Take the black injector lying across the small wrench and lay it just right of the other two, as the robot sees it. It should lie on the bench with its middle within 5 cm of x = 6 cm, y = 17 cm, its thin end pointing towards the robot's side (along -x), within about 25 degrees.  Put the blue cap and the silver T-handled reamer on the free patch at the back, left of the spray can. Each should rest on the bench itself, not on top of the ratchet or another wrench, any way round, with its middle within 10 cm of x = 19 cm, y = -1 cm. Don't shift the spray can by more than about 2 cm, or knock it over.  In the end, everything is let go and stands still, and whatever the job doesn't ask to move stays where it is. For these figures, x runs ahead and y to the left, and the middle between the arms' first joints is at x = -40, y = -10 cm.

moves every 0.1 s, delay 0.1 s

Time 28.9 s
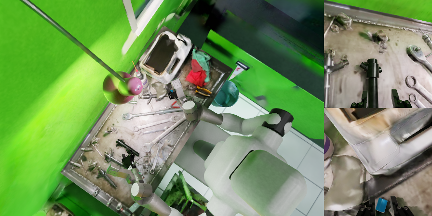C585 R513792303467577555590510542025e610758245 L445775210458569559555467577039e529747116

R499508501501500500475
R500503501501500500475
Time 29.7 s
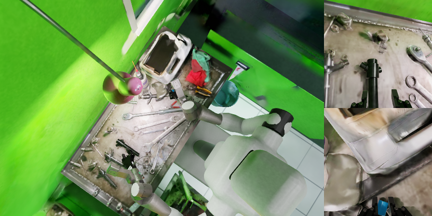C585 R514787303469577555591507542017e608758245 L445775210458569559555467577039e529747116

R495486501
hold
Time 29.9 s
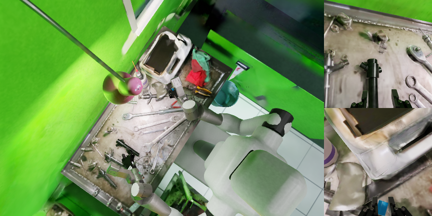C585 R513784303468577556591508541017e606758244 L445775210458569559555467577039e529747116

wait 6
R486500492500494501490
R473499485500488501490
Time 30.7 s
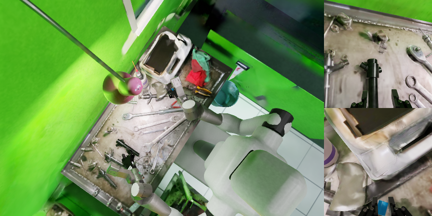C585 R512784303466577555590509543017e606758244 L445775210458569559555467577039e529747116

R472499485501487499490
R471499487501487499490
